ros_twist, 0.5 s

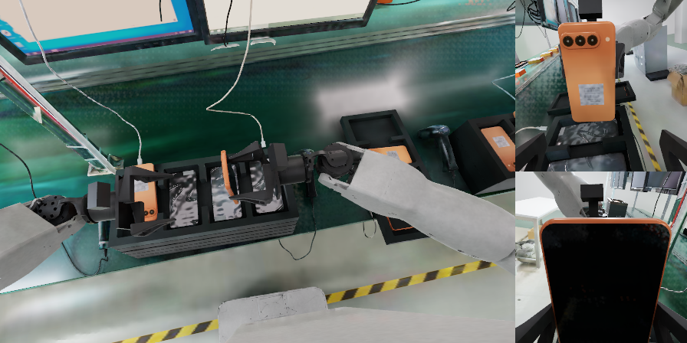R 395 71 333, 0 100 -3, 99 1 16, 75. L 379 206 318, 0 -100 1, -98 0 -19, 89. Base. Head -9 63. Camera 168 49 803, 45 -6 -89, -15 -99 -1

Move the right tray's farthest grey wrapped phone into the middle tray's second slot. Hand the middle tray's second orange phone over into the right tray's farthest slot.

right_twist: {linear: {x: 0.051, y: -0.224, z: -0.034}, angular: {x: -0.51, y: 0.04, z: -0.04}}
right_gripper: {position: 0.035}
left_twist: {linear: {x: -0.095, y: 0.113, z: -0.002}, angular: {x: 0.00, y: 0.00, z: 0.00}}
left_gripper: {position: 0.090}
cmd_vel: {linear: {x: 0.000, y: 0.000}, angular: {z: 0.000}}
head: {pan: 0.00, tilt: 0.00}
